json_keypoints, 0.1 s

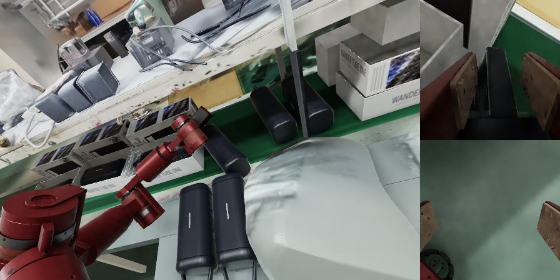R 447 -409 -231, 36 0 -93, 2 -100 0, 74. L 644 670 116, 45 56 -69, 89 -36 28, 30. Base. Head 46 56. Camera 341 46 628, 33 68 -66, 59 -69 -42
{"right": {"points": [403.9, -409.7, -119.0, 446.6, -362.3, -230.9, 448.0, -456.2, -230.7]}, "left": {"points": [590.1, 602.7, 199.0, 666.1, 661.2, 122.7, 621.8, 679.1, 108.6]}, "base": [0.0, 0.0, 0.000], "head": [0.802, 0.978]}

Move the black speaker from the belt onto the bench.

{"right": {"points": [403.6, -409.7, -119.1, 446.3, -362.3, -231.1, 447.8, -456.2, -230.9]}, "left": {"points": [597.0, 610.7, 193.6, 668.3, 668.1, 113.0, 629.0, 683.6, 101.1]}}
